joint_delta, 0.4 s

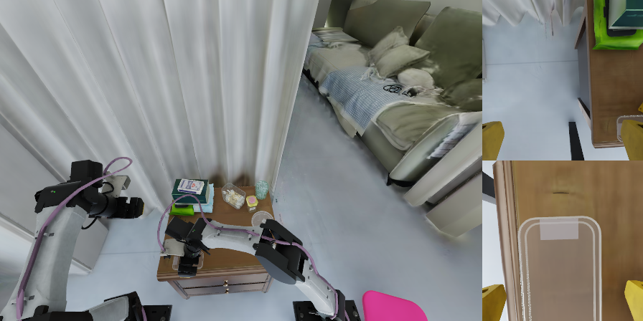R joints 67 131 103 -43 -8 -23, 180 172 27, -1 35 -94, 100 3 0, 87. L joints 13 71 78 -73 6 12, 262 352 239, 42 0 -91, 0 -100 0, 85. Camera -89 -11 822, 70 -3 -71, -2 -100 2

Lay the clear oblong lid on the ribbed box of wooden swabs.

R500503481515501500499 L500500500500500500501
